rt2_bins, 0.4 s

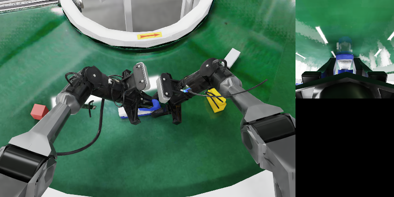R 440 -51 15, -5 72 -70, -100 -7 1, 34. L 437 -29 60, 7 -67 -73, 100 9 2, 5. Camera 35 6 829, 47 -4 -88, -9 -100 0

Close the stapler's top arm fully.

0 128 128 128 128 128 128 255 128 127 126 128 128 128 239
